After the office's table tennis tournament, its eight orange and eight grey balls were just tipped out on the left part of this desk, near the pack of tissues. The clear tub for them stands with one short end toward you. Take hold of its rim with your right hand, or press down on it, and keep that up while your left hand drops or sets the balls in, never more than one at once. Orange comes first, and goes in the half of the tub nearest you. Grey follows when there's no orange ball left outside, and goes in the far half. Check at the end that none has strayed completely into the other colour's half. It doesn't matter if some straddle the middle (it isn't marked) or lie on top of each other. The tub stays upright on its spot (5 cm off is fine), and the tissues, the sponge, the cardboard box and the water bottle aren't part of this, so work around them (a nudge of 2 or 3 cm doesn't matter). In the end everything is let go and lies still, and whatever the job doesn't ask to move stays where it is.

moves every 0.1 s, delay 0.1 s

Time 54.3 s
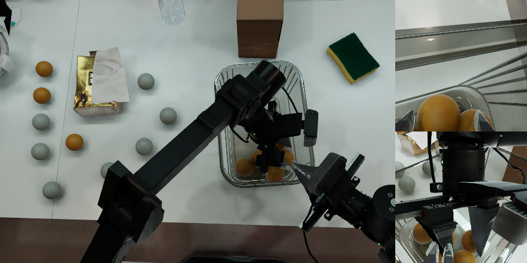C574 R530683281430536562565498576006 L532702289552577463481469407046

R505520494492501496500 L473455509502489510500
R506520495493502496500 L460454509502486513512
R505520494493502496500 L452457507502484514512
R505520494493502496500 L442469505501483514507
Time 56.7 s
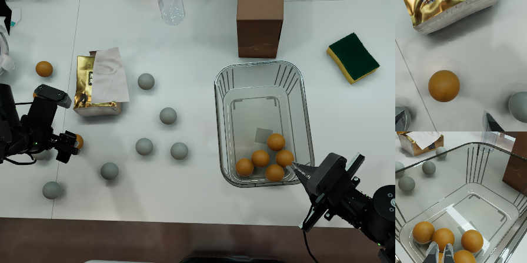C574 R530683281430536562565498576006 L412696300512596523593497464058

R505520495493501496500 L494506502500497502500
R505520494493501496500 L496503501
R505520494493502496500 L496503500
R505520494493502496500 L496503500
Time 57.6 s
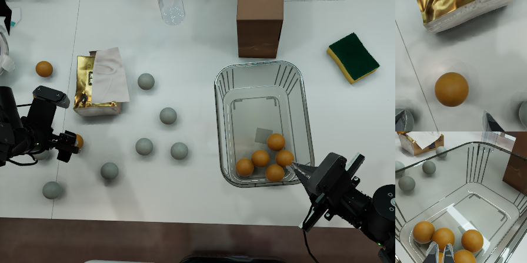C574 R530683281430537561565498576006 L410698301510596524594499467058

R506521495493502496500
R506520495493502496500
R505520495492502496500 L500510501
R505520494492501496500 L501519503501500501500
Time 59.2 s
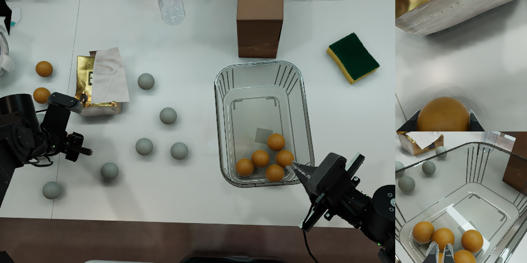C574 R530683281430536562565498576006 L411712303509597525595500468034

R505520494492502496500
R505521494492502496500
R505520495492502496500
R506520495493502496500
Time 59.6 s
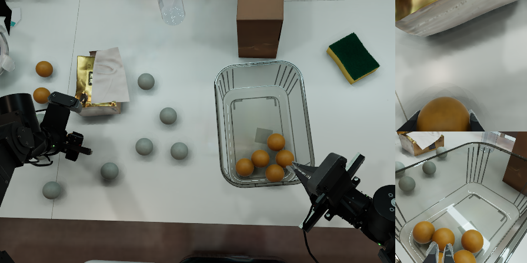C574 R530683281430536561565498576006 L411712303509596525595500468034

R506521495493502496500
R505521495492502496500
R505521494492502496500
R506521495492502496500
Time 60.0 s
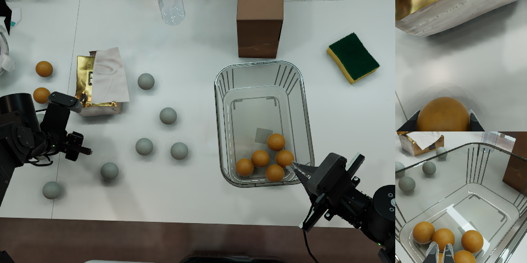C574 R530683281430536561565498576006 L411712303509597525595500468034

R506520495492502496500 L502490501501502501490
R505520494492502496500 L504479502501504501490
R505520494493502496500 L514462503502508502490
R506520495493502496500 L524452503503512504490
R506521495492502496500 L538451502503515504490
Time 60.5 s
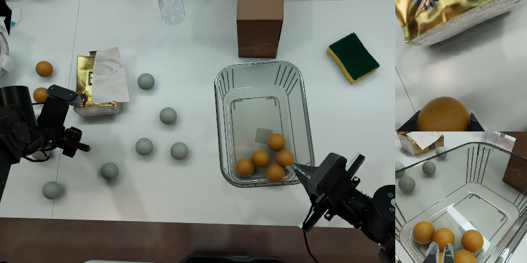C574 R530683281430536561565498576006 L414702305508596526593502462034

R505521495492502496500 L546455502502515505490
R505521494492502496500 L552462501501515505490
R506520495492502496500 L555467500502514505490
R506520495493502496500 L557472500502514506490
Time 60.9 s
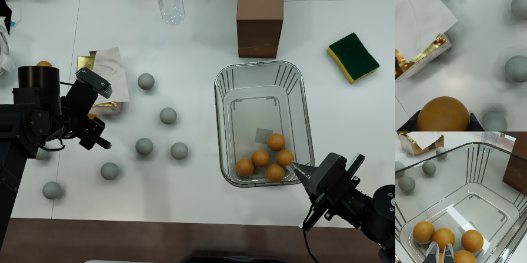C574 R530683281430536561565498576006 L434685306508596528582510443034

R505520495493502496500 L558474500502513506490
R505520494493502496500 L559478501502513506490
R506520495493502496500 L559482500501512506490
R506521495492502496500 L560485500501512506490
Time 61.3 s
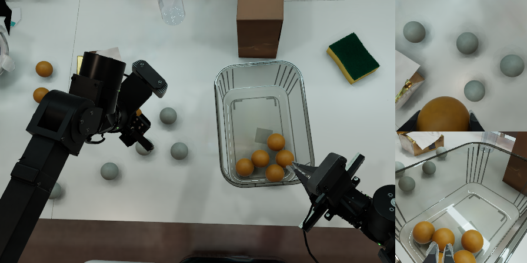C574 R530683281430536561565498576006 L458675307508595530568517428034

R505520495492502496500 L560487500501512506490
R505521494492502496500 L560491499501513507490
R506520495493502496500 L560493498501513507490
R506520495493502496500 L560501495499514508490
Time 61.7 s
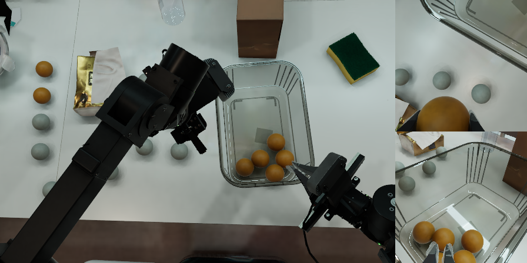C574 R530683281430536561565498576006 L484670306507595530551523417034

R505520494493502496500 L559509493498514508490
R505520494493502496500 L546530490494515509490
R506520495492502496500 L534546489490515510490
R506520495492502496500 L517554492488514509490
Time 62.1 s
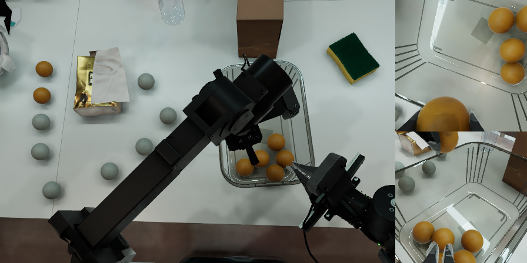C574 R530683281430536562565498576006 L506677303503597525532523408034

R505520495493502496500 L506554494488513507490
R505520494493501496500 L501545496490511504490
R505521495493502496500 L500539499491509503490
R505521494492501496500 L499531499493507502490
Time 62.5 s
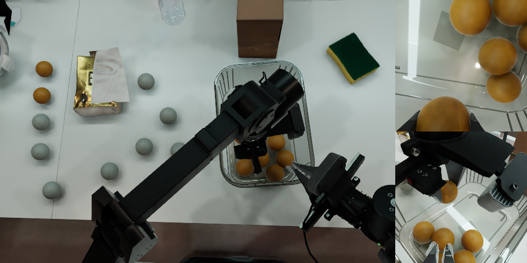C574 R530683281430536562565498576006 L508697300496599510516511402034

R506520495492502496500 L499527499494506502490
R505520494492501496500 L499520499495505501490
R505520494493502496500 L499518499495504501490
R505520494493502496500 L498515499496504501490
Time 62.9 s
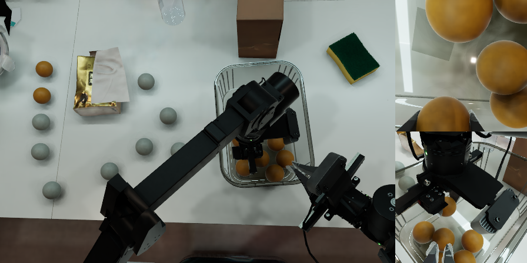C574 R530683281430537561565498576006 L507707300493600503510504401034

R506520495493502496500 L498513499496503501490
R506520495493502496500 L499507500498502500514
R505520495493502496500 L500503499499501500513
R505520494493501496500 L500500500499501499508
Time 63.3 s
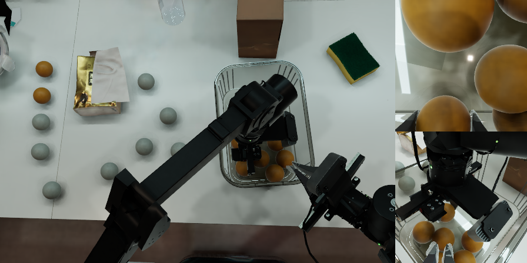C574 R530683281430536562565498576006 L507711300491600500507500400041

R506520495492502496500
R505521494492501496500
R505520494493501496500
R505520494493502496500
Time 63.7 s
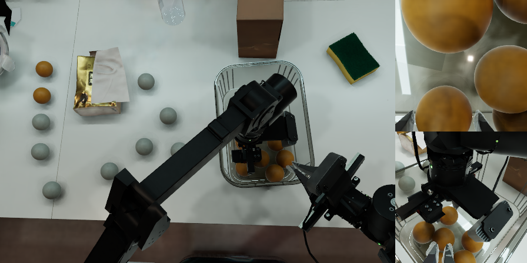C574 R530683281430537561565498576006 L507711300492600499507500400045

R505521494493502496500
R506521495493502496500
R506521495492502496500
R505521495492502496500
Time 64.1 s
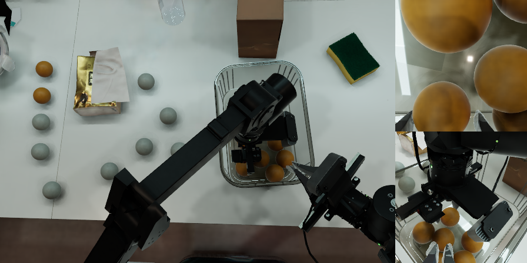C574 R530683281430536562565498576006 L507711300492600499506500400045

R505520494492501496500
R505520495492502496500
R505520494493501496500
R505520494493502496500 L500487500502498499500
R505520494493502496500 L500475500504497497500
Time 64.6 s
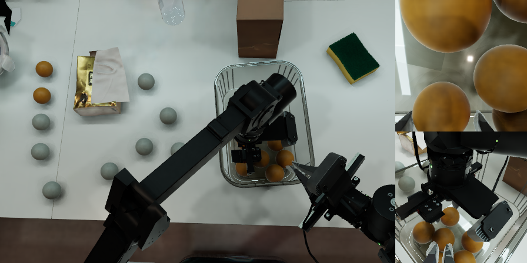C574 R530683281430536561565498576006 L507711300492600499506499400045

R506520495492502496500 L499453503507493494500
R506520495492502496500 L499439506509491492500
R505520494492501496500 L493433510510488490500
R505520494493501496500 L486432513510486489500
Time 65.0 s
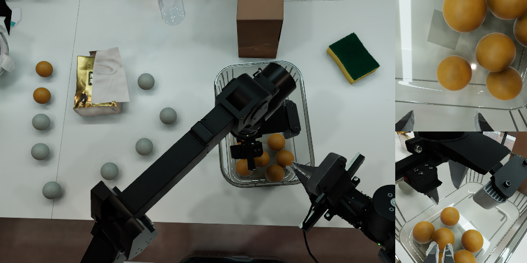C574 R530683281430537561565498576006 L507694301500600507514507401045

R505520494493501497500 L470443520509483489513
R505520494493501496500 L457455524507482489513
R505520494493502496500 L445473525505482491507
R505521494492502496500 L440486524504482492500
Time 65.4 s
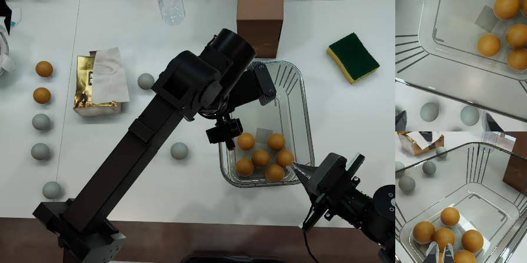C574 R530683281430536561565498576006 L494674309511598518536513407057

R506521495492502496500 L439495521503483494500
R506521495492502496500 L439498520502484494500
R505521495493502496500 L438501517502486495500
R505520494493502496500 L437502516502486496500
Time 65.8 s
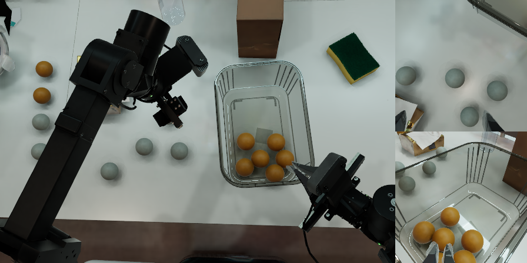C574 R530683281430536561565498576006 L468673316513597521557510419058

R506520495492502496500 L437504515502486496500
R506520495492502496500 L437505514501486496500
R505520495492502496500 L436507513501486497500
R505520494493502496500 L436509512501486497500
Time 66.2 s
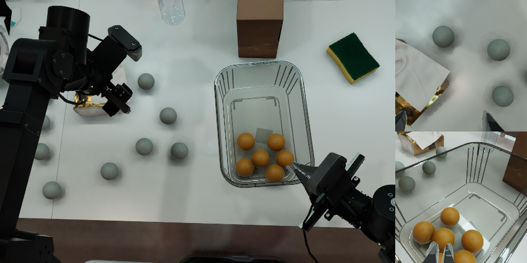C574 R530683281430536561565498576006 L442675321512597523573507432058

R505520495493502496500 L436512512500486497500
R506521495493502496500 L436515512500485498500
R506521495492502496500 L437517512500485498500
R505520495492502496500 L437518513501484498500
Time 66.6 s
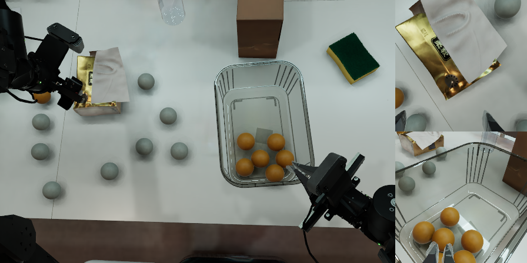C574 R530683281430536562565498576006 L416680325510597523586504449058

R505520494492502496500 L441522512501484498500
R506520495493502496500 L446525511501483498500
R506520495493502496500 L460524510501485498500
R505520495493502496500 L471524508501487498500
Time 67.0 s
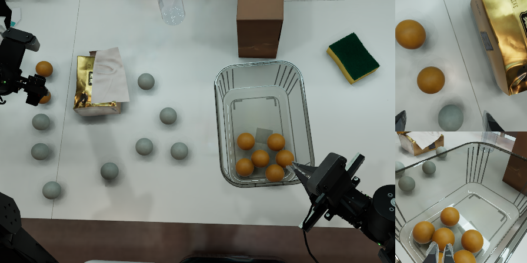C574 R530683281430536561565498576006 L394690328507597524595501469058

R505520494493502496500 L484520507502490499500
R506520495492502496500 L491520506502491499500
R506520495492502496500 L495512505501495499500
R505520495493502496500 L497504504
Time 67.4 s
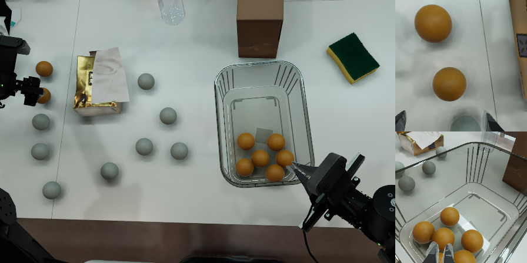C574 R530683281430537562565498576006 L388698329506597524598499480058

R505520494493501496500 L498499503
R506520495493502496500 L499498504
R505520494492501496500 L499499503
R505520494493501496500 L499500502
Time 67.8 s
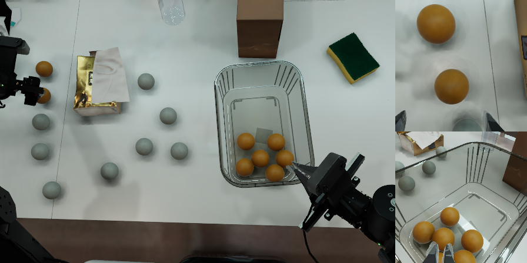C574 R530683281430537561565498576006 L387699330506597524598499481058

R505520494493501496500 L499500502
R505520494493501496500 L499500502
R505520494493501496500
R505520494493502496500
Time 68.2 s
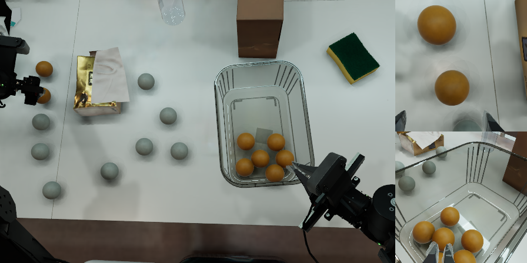C574 R530683281430537561565498576006 L387699330506597525598499482058

R505520494493502496500
R505520495493502496500
R506521495492502496500
R506521495492502496500
R505520495492502496500 L501509503
R505520494493501496500 L501518506501500501500
R505520495493502497500 L502524506
R505520494493501497500 L501524505
R505520494492501496500 L500519504
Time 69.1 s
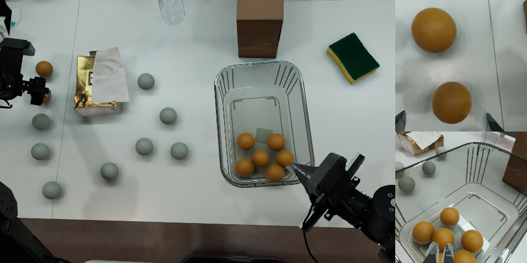C574 R530683281430536562565498576006 L388705332506596526598499482058

R505520494492502496500 L500516503
R505520494492502496500 L501512502
R505520495493502496500 L500510501
R506520495493502496500 L500506500500500500467
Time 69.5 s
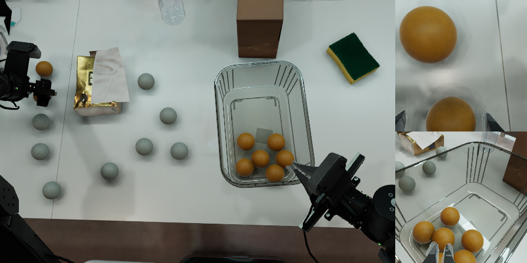C574 R530683281430536561565498576006 L388710333506596526598499482058

R506520495493502496500 L500503499500500500467
R505520495493502496500 L501501499499500500481
R505521494492502496500 L501501499499500500493
R506521495492502496500 L501501498499500500493
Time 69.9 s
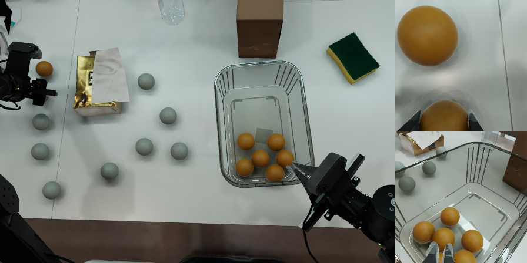C574 R530683281430536561565498576006 L388711334506596527598499482033

R506520495493502496500 L501501498499500500493
R505520495493502496500 L501501499
R505520494492502496500
R506520495492502496500
R506521495493502496500
R505520495493502496500
R505520494493502496500
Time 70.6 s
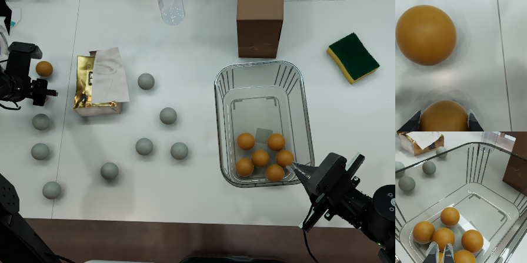C574 R530683281430536561565498576006 L388711333506596526598499482033

R506520495492502496500
R506521495492502496500
R505521495492502496500
R505521494493502496500 L504491498499503500490
R505520494493502496500 L509480496498506499490
R506520495492502496500 L526468494497512497490
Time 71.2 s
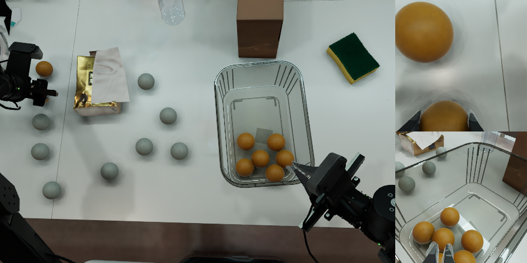C574 R530683281430536562565498576006 L389710333506597524598498481033

R506521495492502496500 L542461491497515496490
R505520495492502496500 L557460489497517495490
R505520494492501496500 L563463488497516495490
R505520494492502496500 L564468486498515494490
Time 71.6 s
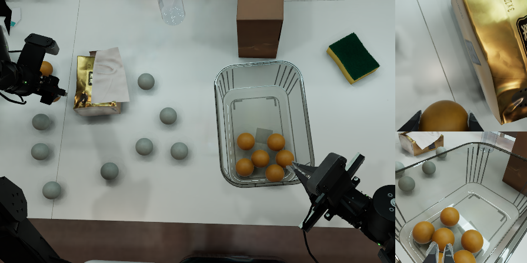C574 R530683281430536562565498576006 L405698329514598516593493464033

R505520494493501496500 L564471486498514494490
R506520495493502496500 L564473486499514494490
R505520494493502496500 L565475486499513494490
R505520494493501496500 L566475486499512494490
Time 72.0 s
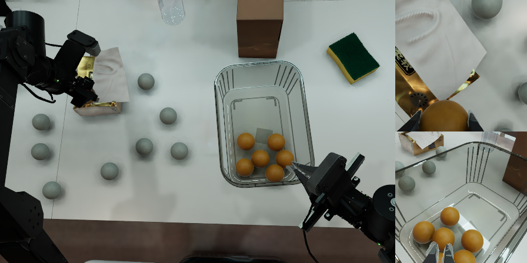C574 R530683281430537561565498576006 L429689323522597509583486447033

R506521495493502496500 L566477486500512494490
R505521494493501496500 L565479484500511494490
R505520494492501496500 L565479484500511494490
R505520494492501496500 L566480484500511493490
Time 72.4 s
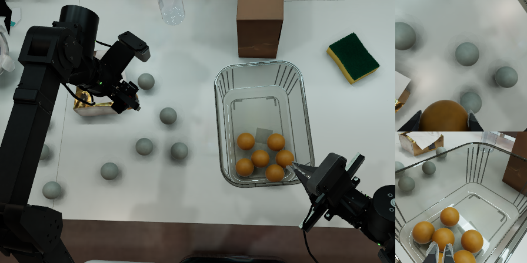C574 R530683281430536562565498576006 L455681317528596503572480434033

R505520494493501496500 L566483483500511493490
R505520494493502496500 L566488481499510494490
R505521494493502496500 L566490480499510494490
R506521495492502496500 L566494478499511494490
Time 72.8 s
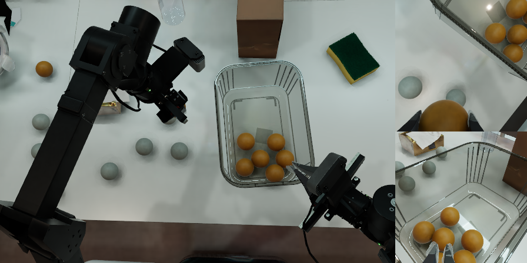C574 R530683281430536562565498576006 L480676309534594497560476424033

R506521495492502496500 L566497477500511494490
R505520494492502496500 L564506476500512495490
R505520494493501496500 L562513477501513494490
R506520495493502496500 L553524480501513495490
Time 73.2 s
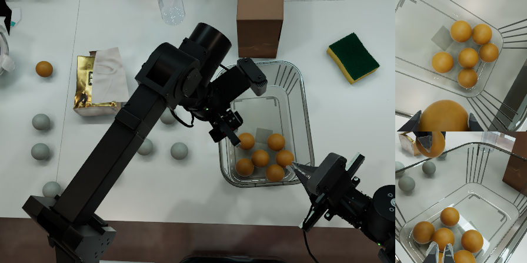C574 R530683281430536562565498576006 L505677299538592490545473415033

R505520495493502496500 L546532482502513495490
R505521494492501496500 L533534488502511496490
R505521495492502496500 L525532493502510495490
R505521494492502496500 L518526496502509495490
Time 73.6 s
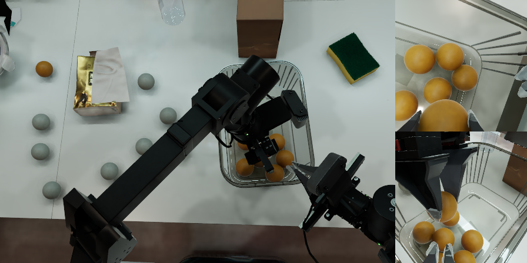C574 R530683281430536562565498576006 L520691291538591485531472409033

R505520495493502496500 L514523497502508496490
R506520495492502496500 L511517498502507496490
R506520495492502496500 L510514498502505496490
R505520495493502496500 L508511499501504497490
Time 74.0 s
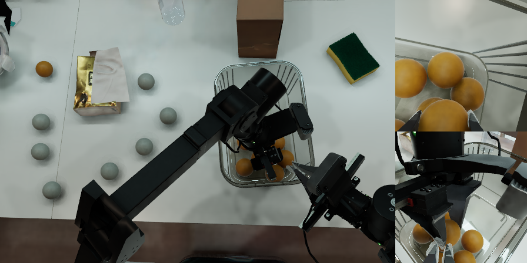C574 R530683281430536561565498576006 L523700290538591483523472407033

R505520494493502496500 L508509499501504497490
R506520495493502496500 L505505499500503497514
R506520495492502496500 L503501500501502498514
R505520495492502496500 L502499500500501498509
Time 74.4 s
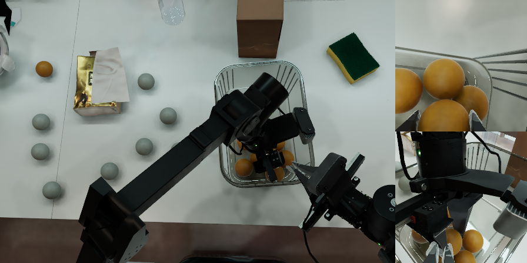C574 R530683281430536561565498576006 L525704289539590482520473406040

R505520494493501496500 L502498501
R505520495493502496500 L502498501
R505520494493501496500 L502498501
R506520495493502496500 L502498500
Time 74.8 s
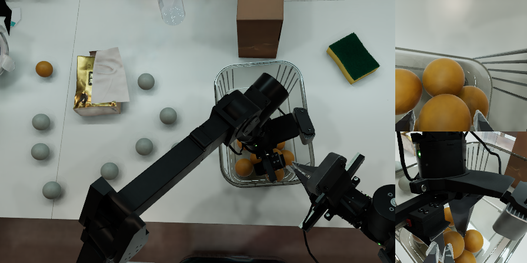C574 R530683281430537561565498576006 L525704289539590482520472406045

R505520494493502496500 L501498500
R505520494493502496500
R506520495493502496500
R506520495492502496500
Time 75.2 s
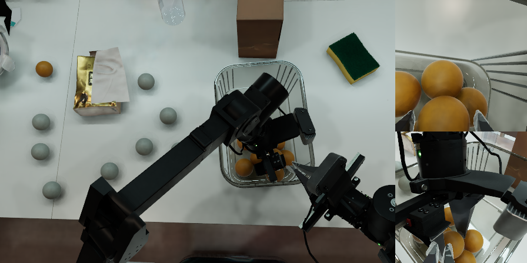C574 R530683281430537562565498576006 L525704289540590481519472406045

R505520495492502496500
R505520494493501496500
R505520495493502497500
R505520494493501496500
R505520494492501496500
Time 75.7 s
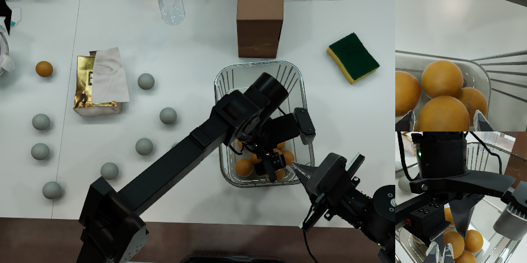C574 R530683281430536562565498576006 L525704289540590481519472406045

R505521494492501496500
R505520494493501496500 L498489501501499500500
R505520494493502496500 L495479503502498501500
R505520494493502496500 L486461507504496502500
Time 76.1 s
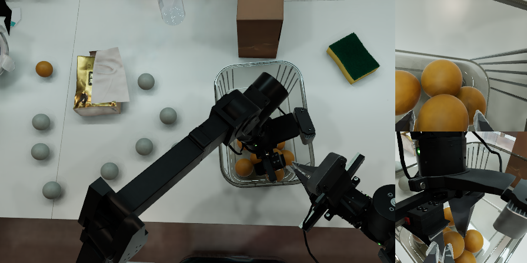C574 R530683281430537561565498576006 L525702289540590482519472406045

R506520495493502496500 L478451511505494503500
R506520495492502496500 L465451516504493504513
R505520495492502496500 L456456518504492505513
R505521495493501496500 L446469521503490506507
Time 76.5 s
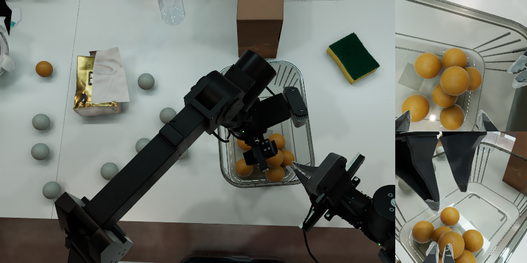C574 R530683281430537561565498576006 L517683295541591490526478406054

R505520495493502496500 L442477523503490506500
R505520494493502496500 L439488525502489506500
R506520495493502496500 L437495524501489506500
R506520495492502496500 L437501523501488505500
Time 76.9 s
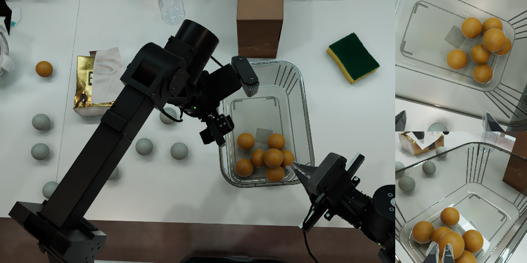C574 R530683281430536561565498576006 L495675305537593499540483410058

R505520494492502496500 L437505522501487505500
R505520494493502496500 L437507523502486506500
R506520495493502496500 L438508524502486506500
R506521495493502496500 L438509523502485505500
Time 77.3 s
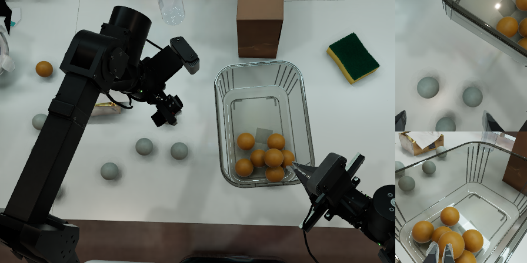C574 R530683281430537561565498576006 L471676314531595506557486419058

R505521495493502496500 L437510522502484505500
R505520495492502496500 L437511522503483505500
R506521495492502496500 L438511522503482505500
R506521495492502496500 L438512523503481504500
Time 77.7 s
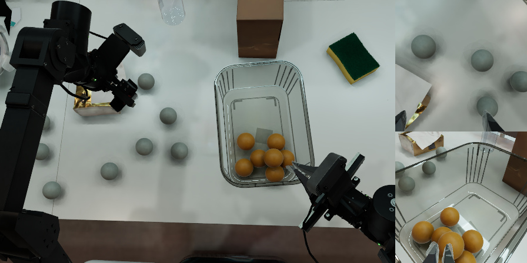C574 R530683281430536562565498576006 L447680323524596515574491433058

R505520494492502496500 L437515523503481503500
R505520494492501496500 L437518523503481503500
R506520495493502496500 L438517522503480503500
R505520494493501497500 L438518523504479502500
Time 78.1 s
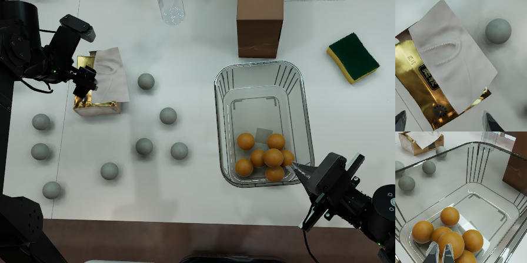C574 R530683281430537561565498576006 L423685332517596524588496452058

R505520494493502496500 L438517524505479502500
R505520494492502496500 L442518523505480502500
R506520495492502496500 L446518521505481501500
R506520495493502496500 L457516518504484500500
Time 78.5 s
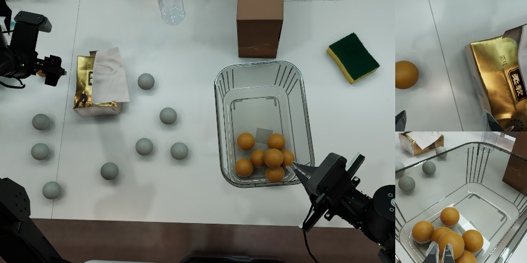C574 R530683281430536562565498576006 L400691340509594533597499476058

R505520495493502496500 L465514516504486500500
R505521494493501496500 L478513513503490500500
R505521495492502496500 L484514512503491501500
R505520494492502496500 L490509507501494501500
